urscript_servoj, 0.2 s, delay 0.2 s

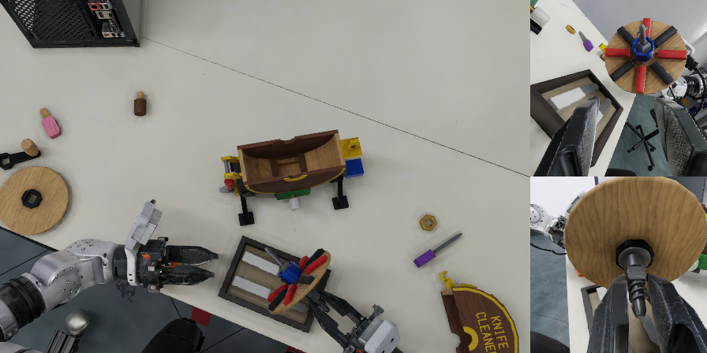R joints -14 -68 57 -5 61 -43 39, 213 -74 105, 34 94 4, 94 -33 -8, 12. L joints 3 67 -26 -12 -84 7 -53, 202 89 93, 33 -94 2, -65 -22 73, 40. Camera 105 -38 942, 28 11 -95, 37 -93 0
servoj([-0.2485, -1.1801, 0.9866, -0.0812, 1.0571, -0.7437, 0.6864]) # right
rq_move(217) # right
servoj([0.0510, 1.1620, -0.4495, -0.2045, -1.4729, 0.1287, -0.9185]) # left
rq_move(130) # left

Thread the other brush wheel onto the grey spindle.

rq_move(255) # right
servoj([0.8198, 1.4819, -0.0001, -0.2168, -1.5790, -0.3019, -0.9308]) # left
rq_move(93) # left
